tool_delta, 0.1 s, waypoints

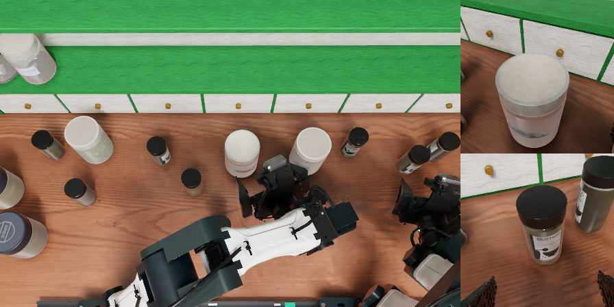R 418 827 238, 13 45 88, 99 1 -15, 71. L 62 772 253, -39 36 85, 91 1 41, 102. Camera 906, 0 93 36, 100 0 0

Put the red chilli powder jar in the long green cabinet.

R505504543517500491501 L472491539488504506501
